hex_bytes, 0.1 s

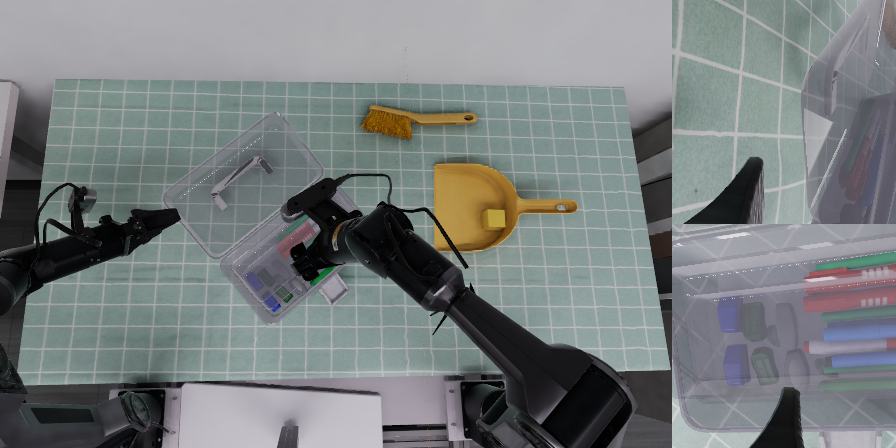R 20 712 118, -27 96 10, 82 18 55, 80. L -254 773 166, 74 50 45, 54 -84 4, 98. Camera 868, 6 98 21, 100 -6 0

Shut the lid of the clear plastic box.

7C782E7F18267E58BE3238258188AE7FE7F4808035
